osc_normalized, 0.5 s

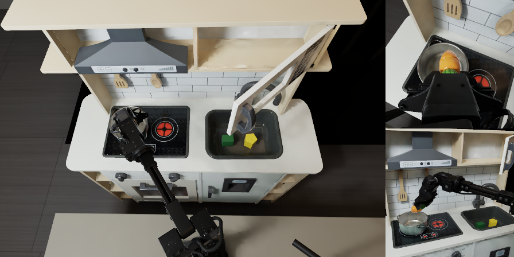R 357 177 128, 57 20 -80, 34 -94 1, 30. Camera 0 -1 736, 46 1 -89, -6 -100 -4

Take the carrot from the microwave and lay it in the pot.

[0.040, 0.069, -0.210, -0.007, 0.010, 0.050, 1.00]
